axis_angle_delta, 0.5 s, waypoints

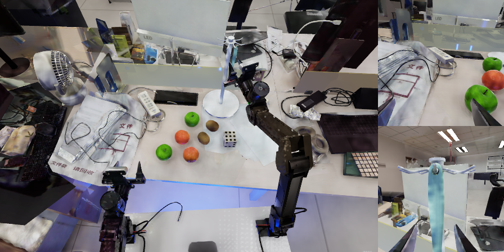R 597 -179 339, 91 33 27, 34 -94 0, 43. L 243 287 160, 99 -6 -11, -6 -100 2, 88. Camera -82 30 934, 54 0 -84, -4 -100 -3

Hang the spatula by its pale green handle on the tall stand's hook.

right position: -7.1 -2.5 0.4; rotation: 0.06 -0.99 -0.15 1.0; gripper: 6.0
left position: 0.0 0.0 0.0
